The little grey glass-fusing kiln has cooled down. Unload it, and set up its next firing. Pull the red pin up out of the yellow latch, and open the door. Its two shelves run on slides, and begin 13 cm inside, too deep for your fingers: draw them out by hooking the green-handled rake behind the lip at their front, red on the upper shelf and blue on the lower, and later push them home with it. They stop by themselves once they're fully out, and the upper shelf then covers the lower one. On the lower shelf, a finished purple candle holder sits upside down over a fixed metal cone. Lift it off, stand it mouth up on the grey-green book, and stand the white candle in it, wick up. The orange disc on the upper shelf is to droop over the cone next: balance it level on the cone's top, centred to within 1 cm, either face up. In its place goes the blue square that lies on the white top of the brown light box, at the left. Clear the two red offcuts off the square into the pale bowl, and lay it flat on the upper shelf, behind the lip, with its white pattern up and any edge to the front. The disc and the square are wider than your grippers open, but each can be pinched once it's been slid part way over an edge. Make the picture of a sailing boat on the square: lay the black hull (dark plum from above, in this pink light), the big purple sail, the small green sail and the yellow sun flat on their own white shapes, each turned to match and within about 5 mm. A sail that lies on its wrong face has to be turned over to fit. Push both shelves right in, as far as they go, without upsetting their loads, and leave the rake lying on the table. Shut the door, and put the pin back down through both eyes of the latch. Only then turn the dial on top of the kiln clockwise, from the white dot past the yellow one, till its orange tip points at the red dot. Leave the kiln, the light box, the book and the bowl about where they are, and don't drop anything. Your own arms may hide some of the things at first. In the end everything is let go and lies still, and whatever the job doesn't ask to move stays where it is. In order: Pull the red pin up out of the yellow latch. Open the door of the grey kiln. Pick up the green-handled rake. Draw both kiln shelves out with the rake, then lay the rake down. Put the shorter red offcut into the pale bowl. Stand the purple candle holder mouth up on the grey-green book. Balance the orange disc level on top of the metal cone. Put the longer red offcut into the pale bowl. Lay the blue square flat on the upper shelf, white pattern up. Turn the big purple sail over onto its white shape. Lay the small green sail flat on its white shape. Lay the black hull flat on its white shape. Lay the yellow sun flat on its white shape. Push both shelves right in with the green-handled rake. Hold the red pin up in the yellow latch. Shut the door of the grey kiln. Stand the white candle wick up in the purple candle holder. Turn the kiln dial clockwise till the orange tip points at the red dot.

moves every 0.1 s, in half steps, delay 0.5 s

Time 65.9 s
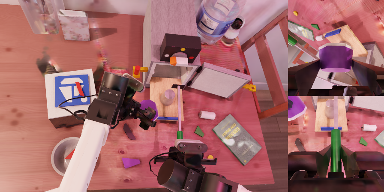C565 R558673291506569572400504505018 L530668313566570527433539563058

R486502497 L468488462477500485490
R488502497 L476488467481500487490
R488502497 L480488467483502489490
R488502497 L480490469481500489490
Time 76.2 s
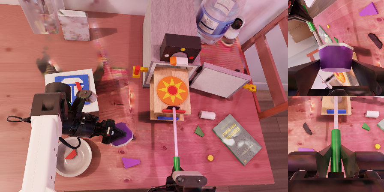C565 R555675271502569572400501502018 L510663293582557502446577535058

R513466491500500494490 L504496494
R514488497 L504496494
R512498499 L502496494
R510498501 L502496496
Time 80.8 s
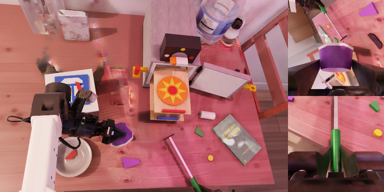C565 R580708259469567568412507453018 L510663293582557502446577535058

R488498495498496504521 L502496496
R490498495498496504516 L502496496
R492500494496496502500 L502496494
R492502494496496502500 L504496494
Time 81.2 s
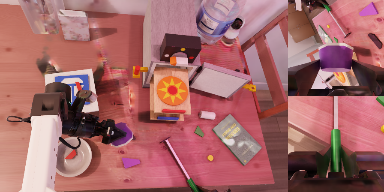C565 R580713259466566567413506450018 L510663293582557502446577535058

R494502494496496502500 L504496494
R494502494496496502500 L502496494
R496478492496496502500 L502496496
R497454490496496502500 L502496494
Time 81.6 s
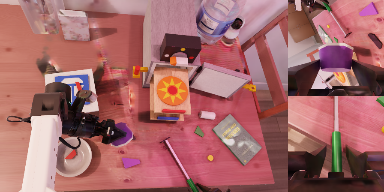C565 R579713259465565567413505450037 L510663293582557502446577535058

R499450490496496500500 L502496494
R505458490496496498500 L504496494
R502478492496496498500 L504496494
R500496494 L502496494
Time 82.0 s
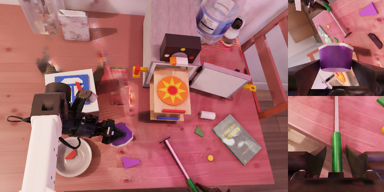C565 R579712259465565567413505450037 L510663293582557502446577535058

R496504494 L502496496
R494502494 L504496494
R494502494 L504496494
R494502494 L502496496
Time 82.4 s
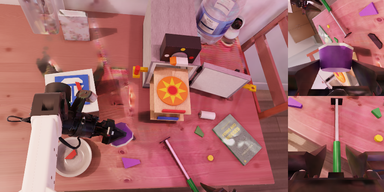C565 R579702259464564568414504450037 L510663293582557502446577535058

R494502494 L502496496
R492502494 L502496494
R494502494 L504496494
R494502494 L504496494
R494502494 L502496494
R494504494 L502496496
R494504494 L502496494
R494502496 L502496494
R496502496 L504496494
R496502496 L504496494
R496502496 L502498494
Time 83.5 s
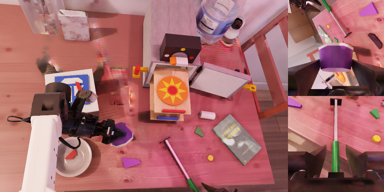C565 R579702259464565567414505450037 L510663293582557502446577535058

R496500496 L502496496
R494500496 L504496494
R496500498 L504496494
R496502498 L502498494
R496502498 L502496496
L502496494
L504496494
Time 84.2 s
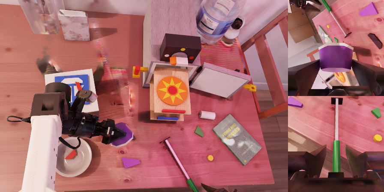C565 R579702259464565567414504449037 L510663293582557502446577535058

L504496494
L502496496
L502496496
L502496494
L502496494
R495488510504502508540 L518498497488500493490
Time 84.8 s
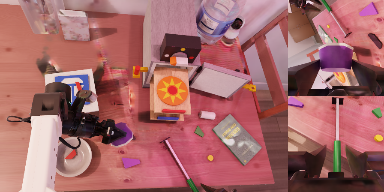C565 R579702258463565566414504449037 L510663293582557502446577535058

R491478520507504514540 L532500498480500491490
R482462531515506525532 L552502499469496486490
R478452541518506533513 L564502500463494484490
R473444547522508537500 L570502504459494484490
R471440546522508539500 L570504504457494484490
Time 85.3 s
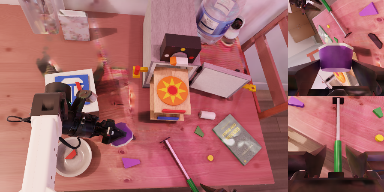C565 R579702258463565566414503449044 L511663293582557502446577535058

R471438546522508539500 L570504504457492484490
R473438547522506539500 L570502504457492484490
R471438544522506539500 L570502506457492484490
R472438542522506539500 L570504506457494486490
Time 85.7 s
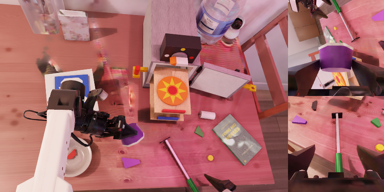C565 R576696264456553572413493452082 L520664294586551494451585521058

R474438541522506539500 L568504504457494486490
R476442537520504535500 L562504504461494486490
R482454527516502527500 L544502504469496488490
R485460521513502523500 L536502504474496491490
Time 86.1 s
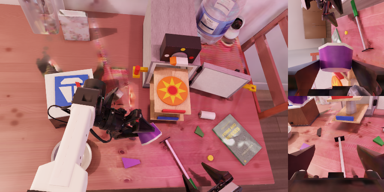C565 R571687273450532580413479455082 L533666295591540486459591498058

R489468517511502519500 L532502502476496493490
R489472515509502517500 L532500502480498493490
R491478514507500514500 L526496501482498493490
R493482512507500512500 L520498501484500495490
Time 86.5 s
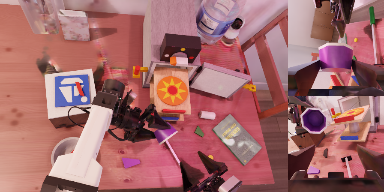C565 R566678281449512585417466455082 L545667296594529482468592477058

R494484508505500510500 L516498499486500495490
R494484508506500508500 L516500499486500495490
R494486508506500508500 L518500499488500497490
R494488508506500508500 L518498499488500497490
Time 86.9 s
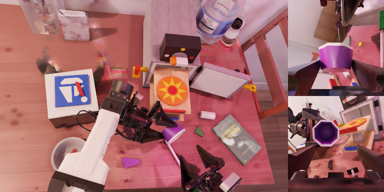C565 R564673284450501587421459455082 L550668297596522481472590465058

R496492504 L512500499490500497490
R498494502 L504498498494500498490
hold
L500498496
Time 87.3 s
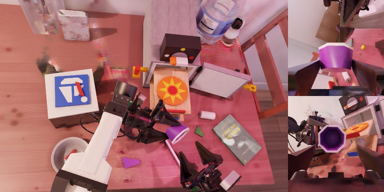C565 R563670286451494587423456454082 L553668297596519480474588459058

L502498496
hold
hold
hold
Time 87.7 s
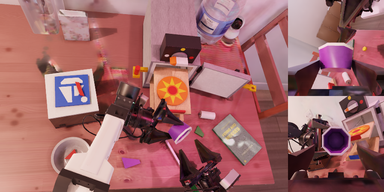C565 R562669287452491587424454454082 L555668297597517480476587456058

hold
hold
hold
hold
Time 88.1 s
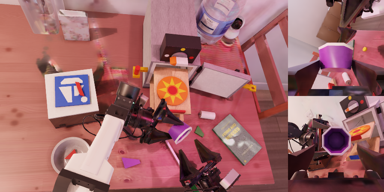C565 R562668287451491587425454453082 L555668297597517480476586456058

R491498516496500500500
R484496529494502500500
R485500525494500500500
R487502521494500502500
R489500519
R489498519496500502500
R491500516
R491500514
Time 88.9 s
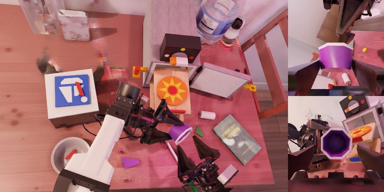C565 R560668291452493587424454454082 L555668297597517480476586456058

R491502514
R491500514
R491500512
R494498508
